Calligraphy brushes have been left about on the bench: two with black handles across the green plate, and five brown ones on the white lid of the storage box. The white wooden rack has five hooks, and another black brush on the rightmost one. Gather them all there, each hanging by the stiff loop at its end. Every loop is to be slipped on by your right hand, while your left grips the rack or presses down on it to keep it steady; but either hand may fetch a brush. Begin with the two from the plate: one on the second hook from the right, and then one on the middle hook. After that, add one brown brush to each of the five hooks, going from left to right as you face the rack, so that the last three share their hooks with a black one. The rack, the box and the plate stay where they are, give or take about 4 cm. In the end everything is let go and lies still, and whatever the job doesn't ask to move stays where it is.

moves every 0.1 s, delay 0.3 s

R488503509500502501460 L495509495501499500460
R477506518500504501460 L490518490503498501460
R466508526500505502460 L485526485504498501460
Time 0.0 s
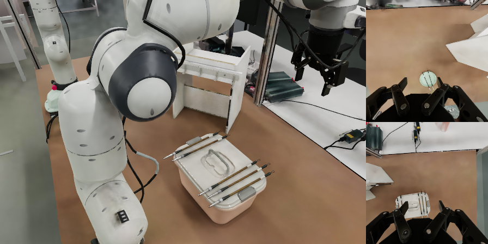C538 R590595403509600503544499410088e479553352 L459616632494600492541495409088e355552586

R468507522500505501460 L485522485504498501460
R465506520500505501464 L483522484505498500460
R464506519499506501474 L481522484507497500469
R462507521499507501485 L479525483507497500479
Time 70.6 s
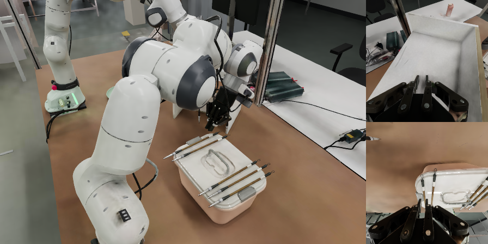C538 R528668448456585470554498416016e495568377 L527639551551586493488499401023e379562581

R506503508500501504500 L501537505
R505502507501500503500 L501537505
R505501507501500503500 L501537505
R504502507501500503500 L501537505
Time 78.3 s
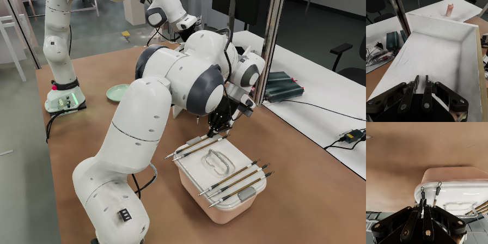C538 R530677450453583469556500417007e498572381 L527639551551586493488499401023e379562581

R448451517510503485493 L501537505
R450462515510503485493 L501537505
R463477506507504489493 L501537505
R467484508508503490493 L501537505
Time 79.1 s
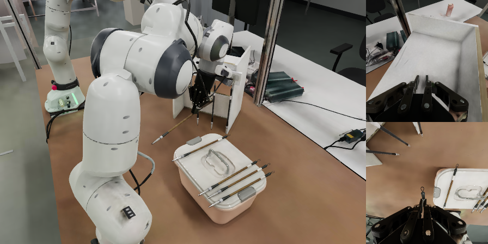C538 R512657465476596484559502419007e479558372 L527639551551586493488499401023e379562581

R472489519511499485493 L501537505
R474491519511498485493 L501537505
R477493521512497485493 L501537505
R482495516510498487493 L501537505
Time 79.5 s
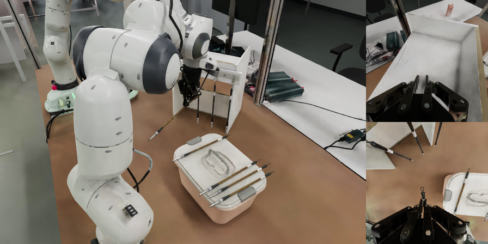C538 R503655476489599497563504422007e473556370 L527639551551586493488499401023e379562581

R480496519512497486493 L501537505
R480496522514496485493 L501537505
R484496515511498488493 L501537505
R482496516512497488493 L501537505
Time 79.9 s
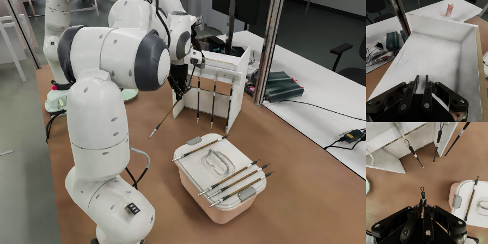C538 R497655486503600509568505427007e468555368 L527639551551586493488499401023e379562581

R483495520514496486493 L501537505
R482496525517494484493 L501537505
R480497526518492484493 L501537505
R480498526518492485493 L501537505
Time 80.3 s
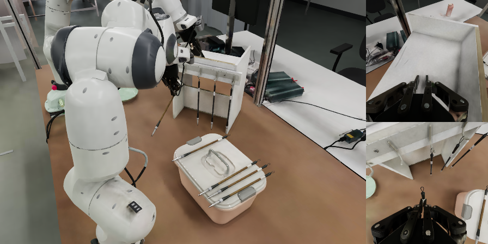C538 R492654496515596523574505433007e466554369 L527639551551586493488499401023e379562581

R481499526519491486493 L501537505
R485500526518491488493 L501537505
R488501523517492490493 L501537505
R492501518514495493493 L501537505
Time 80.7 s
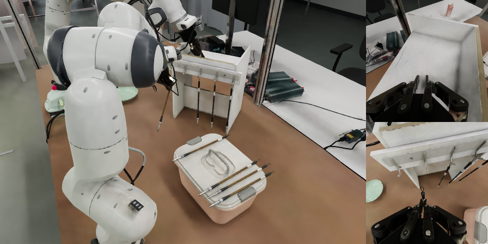C538 R486653507528585544582502443007e465555370 L527639551551586493488499401023e379562581

R495499515511497496493 L501537505
R497495515509498497493 L501537505
R499492516508498498493 L501537505
R500492515507499498493 L501537505
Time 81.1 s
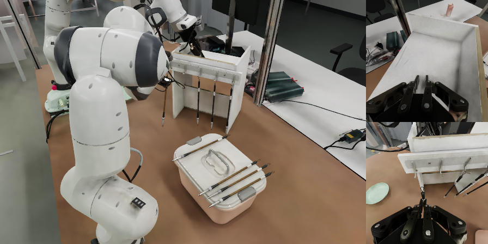C538 R483655513532575558588500452007e467556373 L527639551551586493488499401023e379562581

R500494514507499499493 L501537505
R500495513507500499493 L501537505
R500495513506500500493 L501537505
R500495512506500500493 L501537505
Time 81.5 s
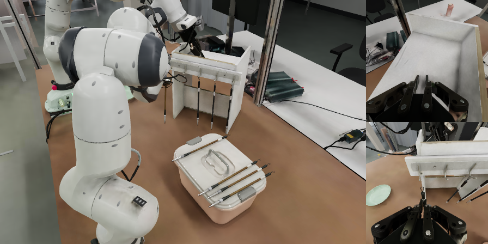C538 R482654517533569564590498456007e467557376 L527639551551586493488499401023e379562581

R500494509504500501493 L501537505
R500494506503501502493 L501537505
R500494503503502502493 L501537505
R500494502502502502493 L501537505
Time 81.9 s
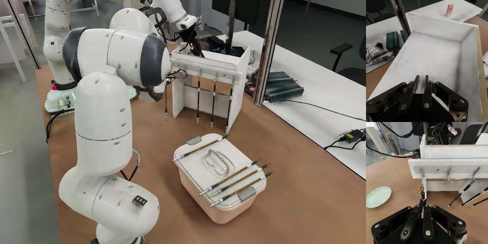C538 R482655520533566568591498458007e468558378 L527639551551586493488499401023e379562581

R500495501502502502493 L501537505
R501495501502502502493 L501537505
R501495500502502502493 L501537505
R500496500 L501537505
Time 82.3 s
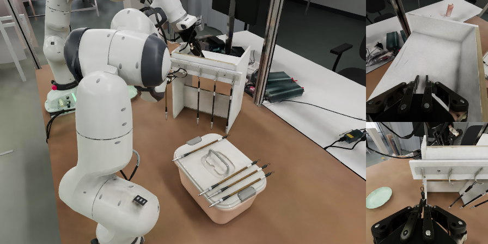C538 R482654521533566568591498458007e468559378 L527639551551586493488499401023e379562581

R500497499 L501537505
R500498499 L501537505
R500498498 L501537505
R500499498 L501537505
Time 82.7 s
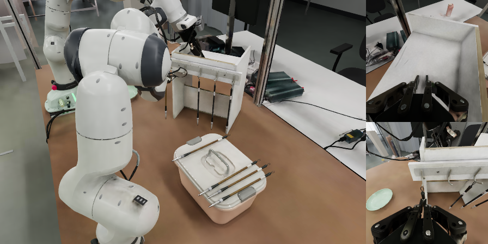C538 R482654521533565568590501456007e468559378 L527639551551586493488499401023e379562581

R500499498 L501537505
R500499498 L501537505
R500498498 L501537505
R500499498 L501537505
